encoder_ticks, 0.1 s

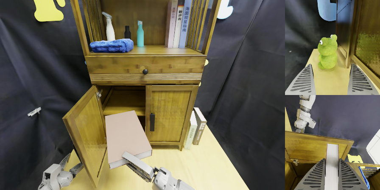R joints -92 -42 -16 -132 -85 17 -23, 303 82 407, 52 84 14, -19 -5 98, 40. L joints 85 41 3 -81 -40 -27 -10, 475 415 145, 95 -13 -28, -14 -99 -1, 119. Base. Camera 53 23 821, 87 0 -50, 0 -100 -1
1005,1571,1863,545,1085,2244,1786,40,3011,2516,2078,1127,1591,1735,1929,119,0,0,2048

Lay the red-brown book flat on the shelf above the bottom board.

1093,1661,1786,564,1048,2226,1865,0,2929,2443,2108,1169,1646,1755,2002,120,0,0,2048
